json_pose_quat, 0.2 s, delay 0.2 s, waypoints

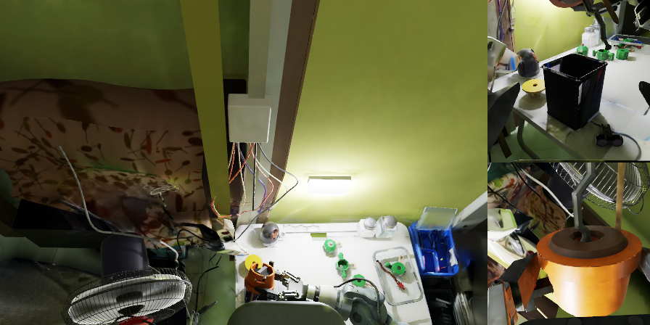R 268 14 216, 25 97 5, -71 15 69, 82. L 189 96 127, 67 -74 -9, -74 -67 0, 101. Camera 15 54 1300, 49 1 -87, 2 -100 0
{"right": {"position": [0.268, 0.014, 0.216], "rotation": [0.365, -0.189, 0.664, 0.624], "gripper": 0.082}, "left": {"position": [0.189, 0.096, 0.127], "rotation": [0.273, 0.673, -0.300, 0.618], "gripper": 0.101}}

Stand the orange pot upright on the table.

{"right": {"position": [0.266, 0.016, 0.217], "rotation": [0.065, 0.107, 0.681, 0.722], "gripper": 0.041}, "left": {"position": [0.188, 0.095, 0.127], "rotation": [0.274, 0.674, -0.300, 0.617]}}
